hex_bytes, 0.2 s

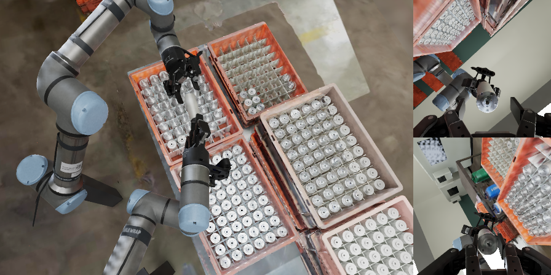R -29 821 314, 0 28 96, -44 86 -25, 35. L -56 827 401, 35 -6 -94, 69 -66 30, 75. Camera 1265, 0 95 30, 100 0 0

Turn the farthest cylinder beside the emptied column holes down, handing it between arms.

7FF8017FD800800800FF580580577F8037FE7F8000
